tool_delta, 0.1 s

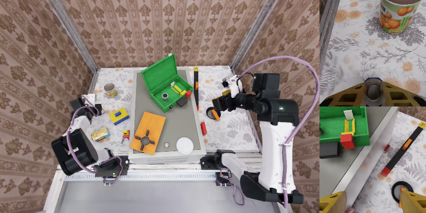R 248 505 334, -41 67 62, 84 1 54, 56. L -426 751 441, -5 67 74, 100 1 6, 13. Camera 845, -3 87 50, 100 3 0

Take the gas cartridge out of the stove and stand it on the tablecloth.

R500500500500500500501 L490507505496501501487
